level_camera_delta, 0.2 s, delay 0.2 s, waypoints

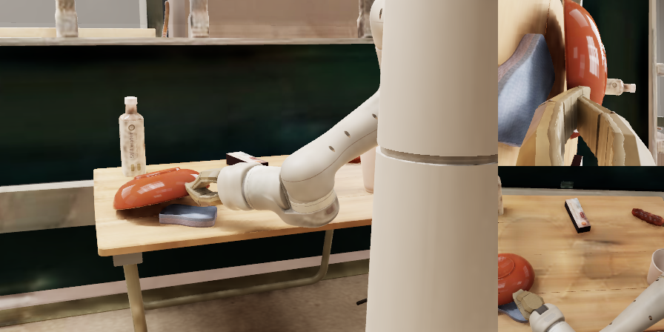R -110 278 972, -78 16 61, -12 -99 10, 29. Camera 345, 0 24 97, 100 0 0

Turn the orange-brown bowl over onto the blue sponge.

R502504498500500499495
